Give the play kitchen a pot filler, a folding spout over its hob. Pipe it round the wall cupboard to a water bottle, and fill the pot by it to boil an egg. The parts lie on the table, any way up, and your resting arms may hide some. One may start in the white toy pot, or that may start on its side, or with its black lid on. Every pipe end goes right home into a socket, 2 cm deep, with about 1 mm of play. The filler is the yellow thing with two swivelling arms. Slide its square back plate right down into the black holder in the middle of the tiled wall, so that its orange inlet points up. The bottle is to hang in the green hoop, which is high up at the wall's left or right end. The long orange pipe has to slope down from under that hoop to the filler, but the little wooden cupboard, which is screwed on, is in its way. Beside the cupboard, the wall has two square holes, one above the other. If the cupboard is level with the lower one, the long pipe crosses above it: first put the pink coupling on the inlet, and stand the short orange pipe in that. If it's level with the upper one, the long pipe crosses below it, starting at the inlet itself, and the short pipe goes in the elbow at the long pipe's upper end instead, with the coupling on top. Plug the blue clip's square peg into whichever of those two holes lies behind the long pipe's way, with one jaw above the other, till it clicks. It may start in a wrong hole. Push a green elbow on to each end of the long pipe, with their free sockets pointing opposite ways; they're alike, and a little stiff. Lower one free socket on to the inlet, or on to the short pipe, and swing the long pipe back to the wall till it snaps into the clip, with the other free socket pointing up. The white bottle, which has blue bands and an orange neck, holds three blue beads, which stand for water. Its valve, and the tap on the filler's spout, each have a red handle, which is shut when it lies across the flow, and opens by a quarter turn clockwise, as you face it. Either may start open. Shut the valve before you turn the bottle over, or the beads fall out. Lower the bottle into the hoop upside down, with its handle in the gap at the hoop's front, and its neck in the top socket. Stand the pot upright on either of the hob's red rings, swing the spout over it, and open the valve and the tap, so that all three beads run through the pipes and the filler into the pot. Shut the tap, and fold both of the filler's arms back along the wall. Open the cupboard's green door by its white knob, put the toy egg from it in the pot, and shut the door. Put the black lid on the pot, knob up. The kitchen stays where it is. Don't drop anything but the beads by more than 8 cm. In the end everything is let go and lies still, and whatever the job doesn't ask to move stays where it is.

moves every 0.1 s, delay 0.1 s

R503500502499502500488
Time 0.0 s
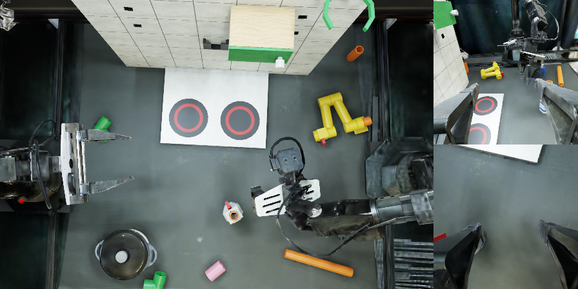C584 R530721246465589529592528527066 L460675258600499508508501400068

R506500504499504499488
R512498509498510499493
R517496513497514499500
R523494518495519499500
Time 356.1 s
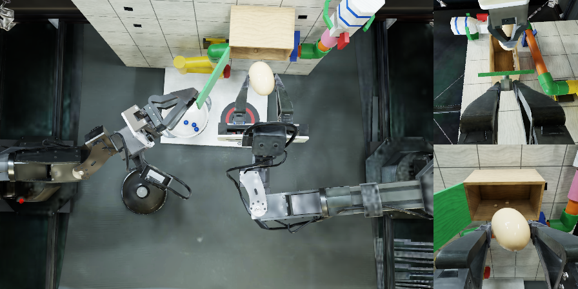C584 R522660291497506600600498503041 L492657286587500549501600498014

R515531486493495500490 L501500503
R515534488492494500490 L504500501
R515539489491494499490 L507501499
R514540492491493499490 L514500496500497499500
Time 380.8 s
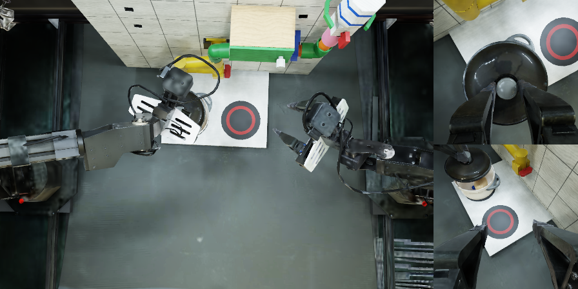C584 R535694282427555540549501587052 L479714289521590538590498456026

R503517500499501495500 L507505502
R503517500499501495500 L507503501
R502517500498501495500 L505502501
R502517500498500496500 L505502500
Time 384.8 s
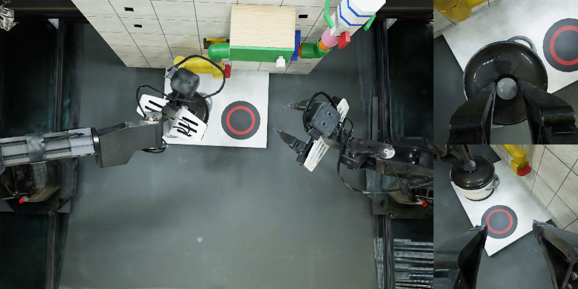C584 R535694283427555541549501587052 L481719290519590538590499457026

R502518500499500495500
R502517499498500495500
R503518500498500495500
R502518499498500495500 L500500499
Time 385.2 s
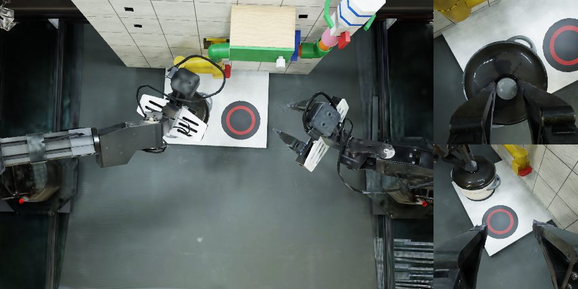C584 R535694283427555540549501587052 L481719290519590538590499457026

R502517499499500495500 L500501499
R503517500499501495500 L500502498
R503517500499501495500 L499504498
R502517500499501495500 L499505497
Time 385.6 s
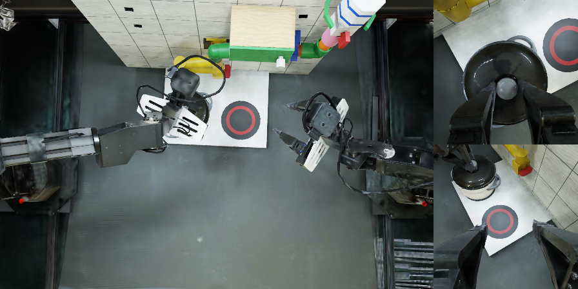C584 R535694283427555541549501587052 L481719290519590538590499457026

R502518499498500495500 L499506497
R502518499498500495500 L498507496
R502518499498500495500 L498507496
R502517499498500495500 L498507496
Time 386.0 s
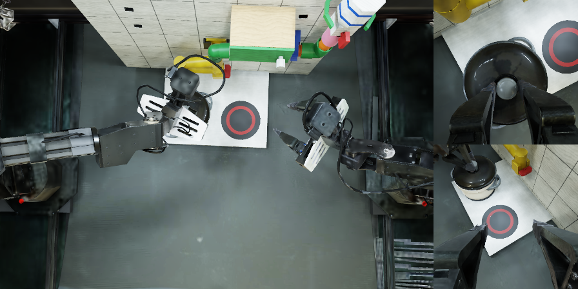C584 R535694283427555540549501587052 L481719290520590539591498458026

R502517499498500495500 L498507496
R502517500499500496500 L498507495
R502516499499500496500 L497507495
R502516499498501496500 L497507495
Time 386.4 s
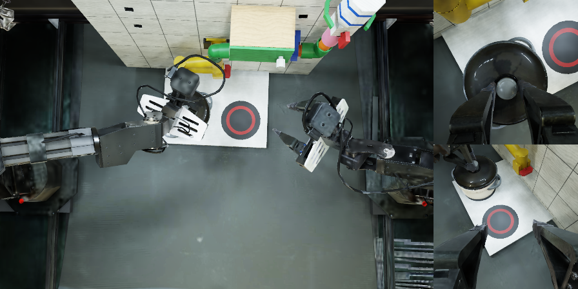C584 R535694283427555540548501588052 L481719290520590539590498457026

R503518500498501495500 L498507495
R503518500498501495500 L498507495
R503518500498501495500 L497507496
R503518500498501495500 L498507495
R503518500498501495500 L497507495
R502517500499500495500 L497507495
R502517500499500495500 L497507496
R503517500499501495500 L497507496
R502517500498501495500 L497507496
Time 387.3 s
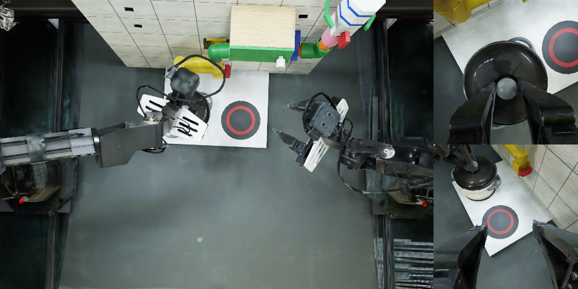C584 R535694283427555540549501587052 L481719290520590539590498457026

R503518499498500495500 L498507495
R502517499498500495500 L498507495
R502517499499500495500 L497506496
R502517499499500495500 L498507495
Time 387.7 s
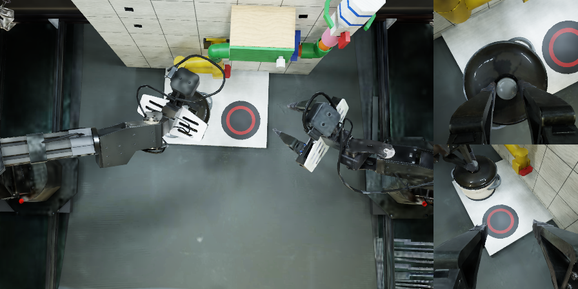C584 R535694283427555540549501587052 L481719290520590539590498457026

R503517500499501495500 L497507496
R502516500498501496500 L497507495
R503518500498501495500 L498507495
R502517499498500495500 L498507496
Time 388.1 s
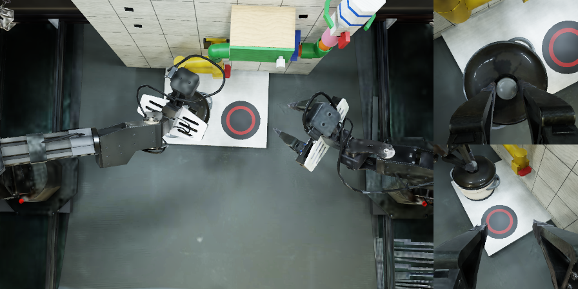C584 R535694283427555541549501587052 L481719290520590539590498457026

R502517499498500495500 L497507496
R502517500498500495500 L497507496
R502517500498500496500 L498507495
R502516500499500496500 L498507495
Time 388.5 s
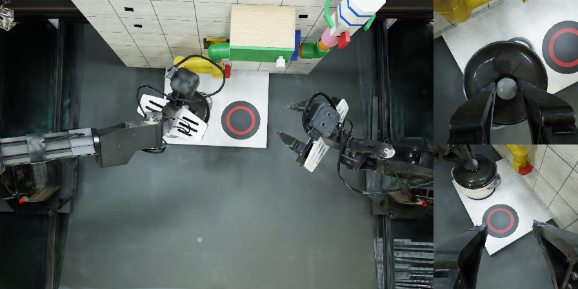C584 R535694282427556540548501588052 L481719290520590539590498457026

R502516501499501496500 L497507496
R503517500498501495500 L498507495
R503518500498501495500 L498507495
R503517500499501495500 L497507496
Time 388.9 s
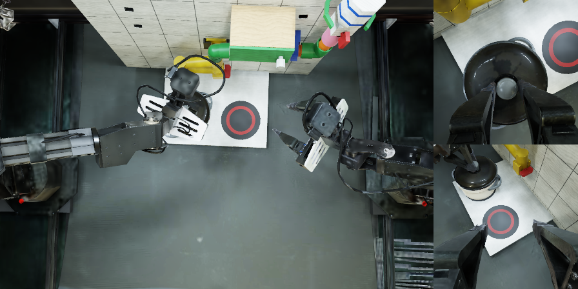C584 R535694283427555540548501587052 L481719290520590539590498457026

R502517500499501495500 L497507496
R502517500499501495500 L497507496
R502517499498500495500 L498507495
R502518498498500495500 L498507495
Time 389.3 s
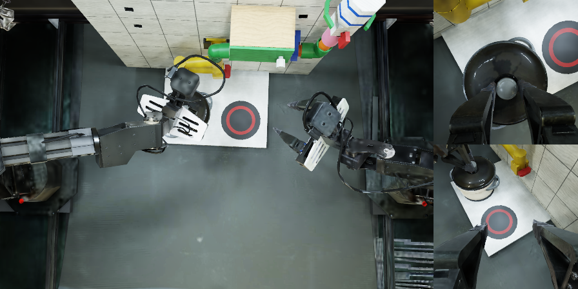C584 R535694283427555541549501587052 L481719290520590539590498457026

R502517499498500496500 L497507496
R502516499498500496500 L497507496
R503518499498501495500 L497507496
R502517500498501495500 L497507495
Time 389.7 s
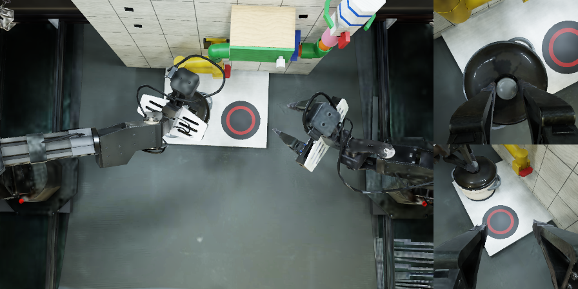C584 R535694283427555540549501587052 L481719290520590539590498457026

R503517499499500495500 L497507495
R502517499499500495500 L497507496
R502517499499500495500 L497507496
R502518499498500495500 L497507496
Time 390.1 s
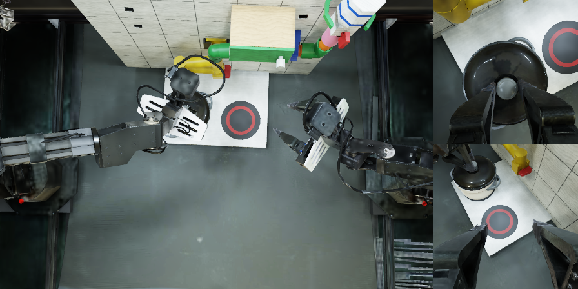C584 R535694283427555540549501587052 L481719290520590539590498457026

R502518499498500495500 L497507495
R502517499498501496500 L497507495
R502517499499500495500 L497507496
R503518499499500495500 L496508496499500502500
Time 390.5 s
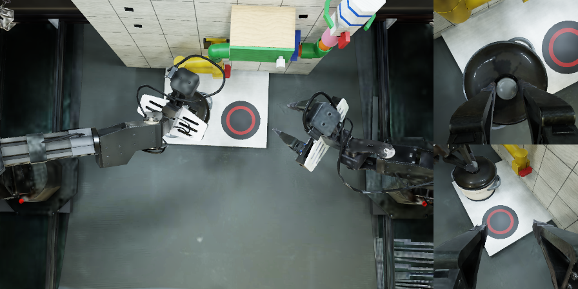C584 R535694283427555540549501587052 L481719290520590539590498457026

R503518499498500495500 L496508496498499502500
R502518499498500495500 L496509496498499502500
R503518499498500495500 L496509496498499502500
R502517499499500495500 L496509496498499502500
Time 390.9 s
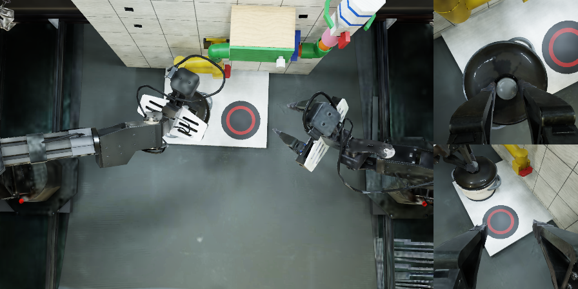C584 R535694283427555540549502587052 L481719290520590539590498457026

R502517499499500495500 L496508497498499502500
R503518500499501495500 L496509497498499502500
R503517500498501495500 L496508496498499502500
R503518500498501495500 L496508496
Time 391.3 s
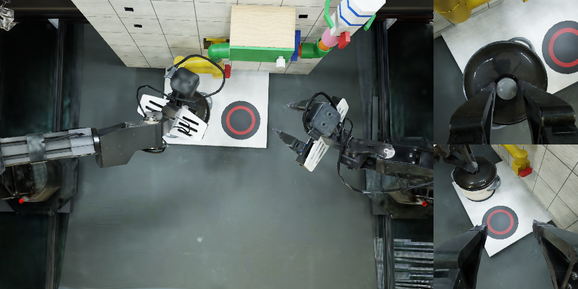C584 R535694283427555540549501587052 L481719290520590539591498458026

R503518500499500495500 L496508497
R503518500499500495500 L497508497
R502518499498501495500 L496509496498499502500
R503518499498501495500 L496508497
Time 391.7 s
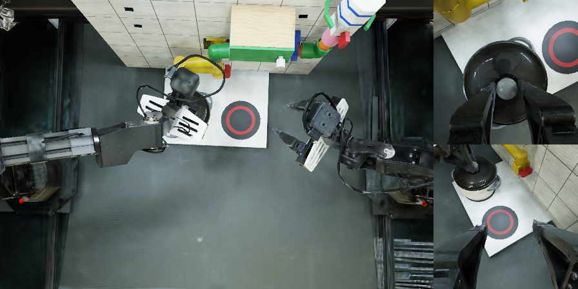C584 R535694283427555540549501587052 L481719290520590539591498458026

R503518499498501495500 L496509497499499503500
R503518499498500495500 L497508497
R502517499498500495500 L496508497
R502518499498500495500 L496509497
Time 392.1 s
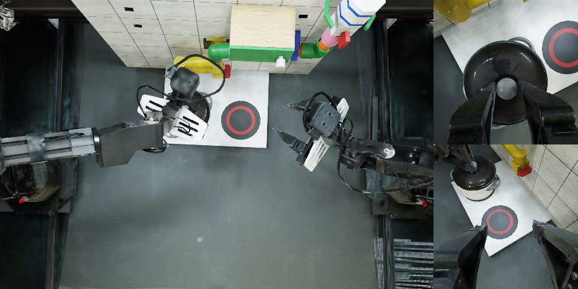C584 R535694283427555540549501587052 L481719290520590539591498458026

R502518499498500495500 L496508496
R502517499499500495500 L496508497
R502517499499501495500 L496508497
R502517500499501495500 L496508496
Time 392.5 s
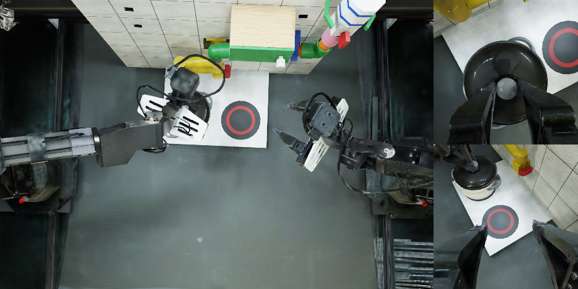C584 R535694283427555541549501587052 L481719290520590539591498458026

R502517499498500495500 L496509497
R502518498498500495500 L496508496
R502517498498500496500 L496508496
R501516499499500496500 L496509496
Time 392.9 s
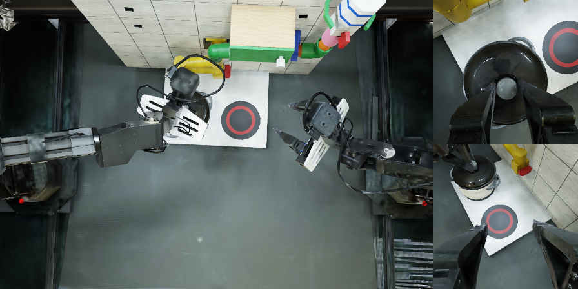C584 R535694283427555541549501587052 L481719290520590539591498458026

R502517500498500495500 L496509496
R502518499498500495500 L496508496
R502518499498500495500 L496508496
R502517500499501495500 L496508497
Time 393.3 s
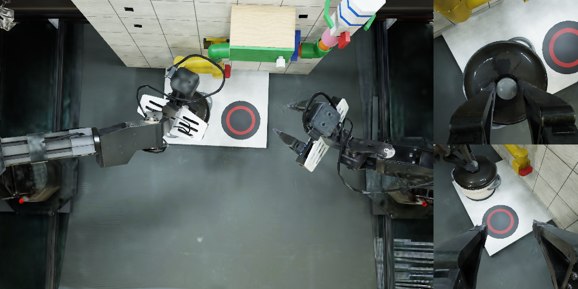C584 R535694283427555540549501587052 L481719290520590539591498458026

R502517499499501495500 L496508496
R502518500498501495500 L496508496
R502518498498500495500 L497508497
R502518498498500495500 L496508496
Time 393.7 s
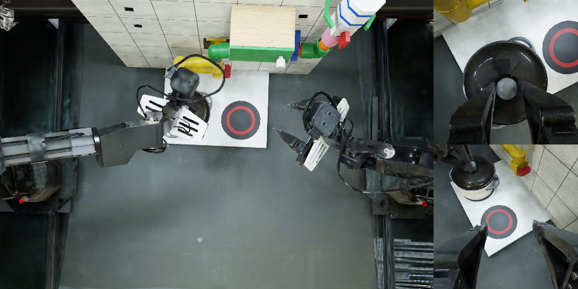C584 R535694283427555541550501587052 L481719290520590539591498458026

R502517498499500495500 L496508496
R501517499499500495500 L497508496
R502518498499499495500 L497506496499500501500
R501518498498499495500 L498502497
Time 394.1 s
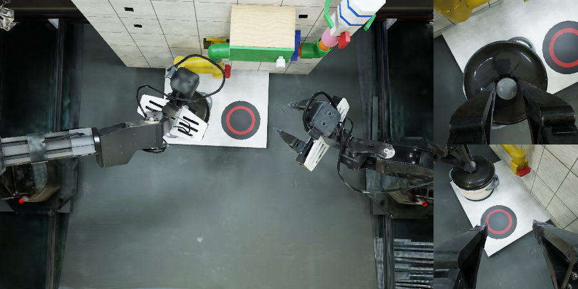C584 R535694283427555541549501587052 L481719290520590539591498458026

R502518498498500495500 L499500497499500500500
R502517499498501495500 L499498497499500499500
R502518499498500495500 L500495497
R502517499498500495500 L501493498500500498500
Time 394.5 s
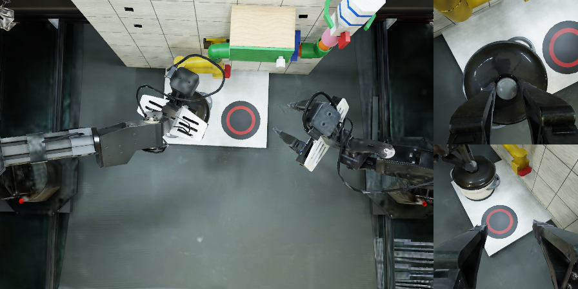C584 R535694283427555540549501587052 L481719290520590538591498459026

R502517499498500496500 L501493499
R502517500498501495500 L502494499
R502516500499501495500 L501495499
R502518499499500495500 L501495499
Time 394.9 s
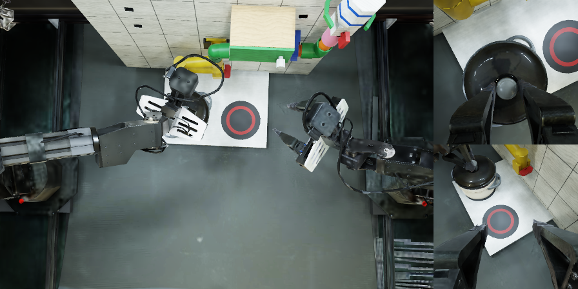C584 R535694283427556540549501587052 L481719290519590538591498459026

R502517499499500496500 L501495499
R501517499498500496500 L502495499
R502517499498500495500 L501495499
R503518499498501495500 L501495499
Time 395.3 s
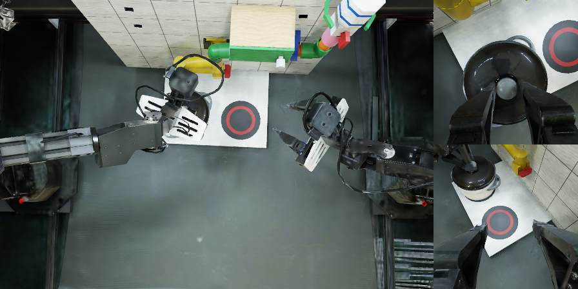C584 R535694283427555540549501587052 L481719290519590538591497459026

R502517499499500495500 L501495499
R502518500499500495500 L501495499
R502517499498500495500 L502495499
R502518499498500495500 L501497499
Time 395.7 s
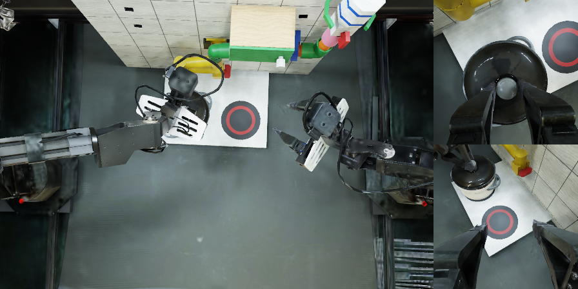C584 R535694283427555540549501587052 L481718290520590538591497459026

R502517499498500495500 L501498499
R502517499499500495500
R503517500499501495500
R502517500499501495500 L501498499
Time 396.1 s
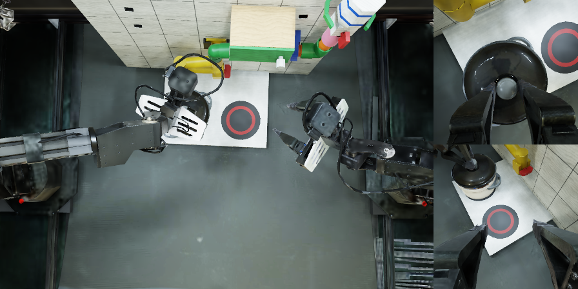C584 R535694283427555541549500587052 L481718290521590538591496459026

R502516499498501496500 L501499499
R502518499498500495500
R501517498498500495500
R502517499498500495500
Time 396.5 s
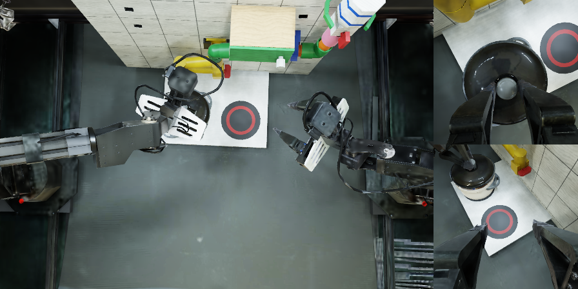C584 R535694283427555540549501587052 L481717290521590538591496459026

R502517499498500495500
R502516500499500496500
R502517499499500496500
R502517500499501495500
